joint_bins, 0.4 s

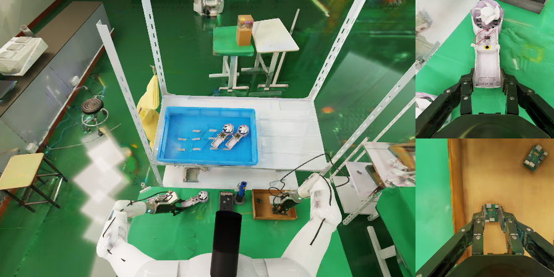R joints 103 -47 -85 25 -72 -76 -22, 414 -375 22, 5 24 -97, 100 -3 4, 22. L joints -73 44 47 -40 63 66 10, 457 177 24, 32 -67 -67, -90 -43 0, 40. Camera -78 49 1335, 63 -1 -78, -1 -100 1

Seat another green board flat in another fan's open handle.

128 128 128 128 128 128 128 34 128 128 128 128 128 128 128 0
